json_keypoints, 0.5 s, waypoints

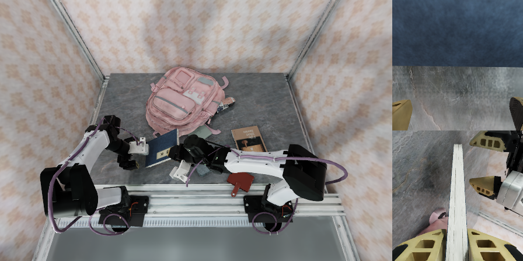R 181 104 128, 29 79 -54, 1 56 83, 14. L 198 263 56, 2 -34 -94, -100 -9 1, 84. Camera -114 0 849, 49 0 -87, -1 -100 0
{"right": {"points": [146.2, 9.3, 193.3, 181.1, 94.5, 114.5, 181.4, 113.4, 142.3]}, "left": {"points": [195.1, 302.9, 169.0, 146.0, 258.2, 56.3, 249.7, 267.2, 55.7]}}

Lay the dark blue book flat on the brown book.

{"right": {"points": [118.5, -39.4, 209.1, 168.9, 40.1, 134.0, 171.2, 51.5, 150.3]}, "left": {"points": [198.4, 292.7, 174.6, 158.4, 252.1, 59.8, 248.1, 259.7, 61.1]}}
